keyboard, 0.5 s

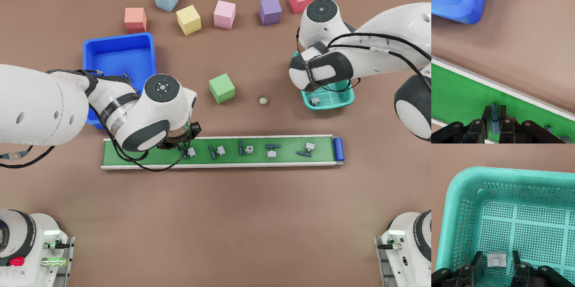R 284 1016 620, 14 98 15, 29 10 -95, 40. L -118 982 351, 0 100 0, 91 -1 41, 13. Camera 1038, -2 94 34, 100 2 0

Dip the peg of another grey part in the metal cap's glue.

R> x1 L> a71 r23 w102 q8 z8
